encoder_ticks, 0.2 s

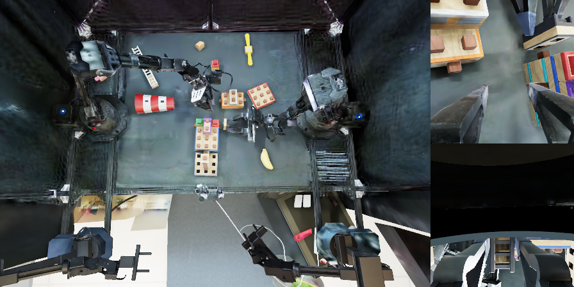R joints 14 23 63 17 -73 1, -44 -75 42, 3 97 -25, -100 4 4, 31. L joints 21 20 21 -63 45 66, 34 -1 55, -48 -52 -70, -87 16 47, 39. Camera -310 -5 1035, 19 -1 -98, -1 -100 1
2212,2310,2768,2238,1215,2062,31,2291,2278,2281,1336,2556,2797,39

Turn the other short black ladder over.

2208,2299,2767,2231,1216,2076,20,2291,2278,2281,1336,2556,2797,38
